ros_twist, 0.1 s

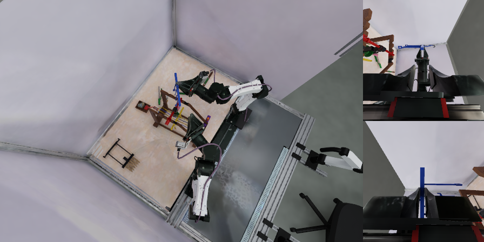R 371 -64 492, 99 -2 12, 13 10 -99, 12. L 223 63 488, 94 -33 8, -13 -12 98, 38. Camera 128 300 1298, 15 -24 -96, -84 -54 1

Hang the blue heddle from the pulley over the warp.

right_twist: {linear: {x: -0.006, y: 0.002, z: -0.003}, angular: {x: 0.00, y: 0.00, z: 0.00}}
right_gripper: {position: 0.000}
left_twist: {linear: {x: 0.071, y: -0.035, z: 0.001}, angular: {x: 0.00, y: 0.00, z: 0.00}}
left_gripper: {position: 0.038}
